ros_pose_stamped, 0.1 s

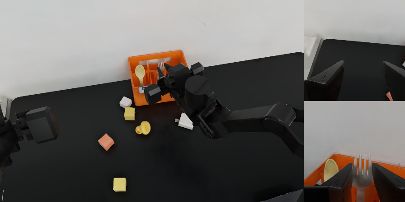R 493 -64 180, 96 24 -12, 24 -97 3, 20. L 351 301 307, 79 0 -61, 1 -100 1, 45. Camera 81 79 740, 48 -13 -87, -26 -97 0
right_pose: {position: {x: 0.4925, y: -0.0638, z: 0.1795}, orientation: {x: -0.742, y: -0.099, z: -0.660, w: 0.071}}
right_gripper: {position: 0.0195}
left_pose: {position: {x: 0.3510, y: 0.3013, z: 0.3068}, orientation: {x: 0.898, y: 0.009, z: 0.439, w: 0.003}}
left_gripper: {position: 0.0446}

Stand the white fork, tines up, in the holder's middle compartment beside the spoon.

right_pose: {position: {x: 0.4926, y: -0.0649, z: 0.1736}, orientation: {x: -0.742, y: -0.099, z: -0.659, w: 0.072}}
right_gripper: {position: 0.0139}
left_gripper: {position: 0.0451}
